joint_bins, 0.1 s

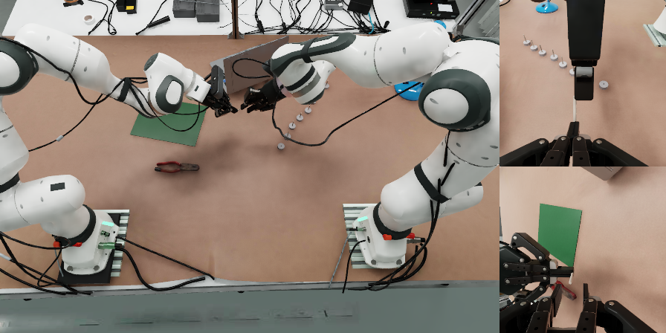R joints 10 13 36 -129 75 154 -24, 408 -45 191, 0 70 -71, 1 -71 -70, 31. L joints 17 40 -63 -129 -13 175 70, 419 4 161, -1 -71 -71, -100 1 1, 2. Camera -222 -25 1076, 40 -3 -91, -3 -100 2

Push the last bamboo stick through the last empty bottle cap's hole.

128 128 128 128 128 128 128 91 128 128 128 128 128 128 128 0
